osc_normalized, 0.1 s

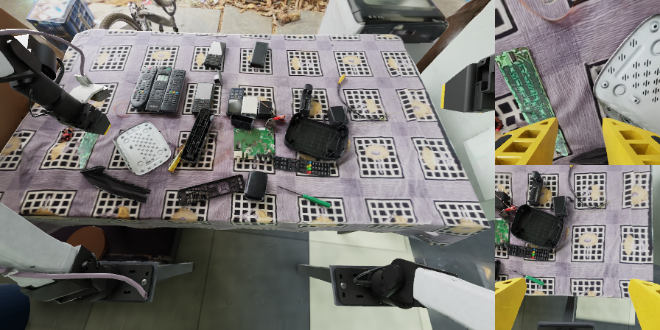R 275 -358 308, 46 0 -89, 0 -100 0, 94. L 379 421 67, 9 -4 -100, -28 -96 1, 39. Camera 54 -5 542, 42 0 -91, 2 -100 0

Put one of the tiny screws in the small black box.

[0.000, 0.000, 0.000, 0.000, 0.000, 0.000, -1.00, 0.000, -0.089, 0.002, 0.009, 0.002, -0.071, 0.20]
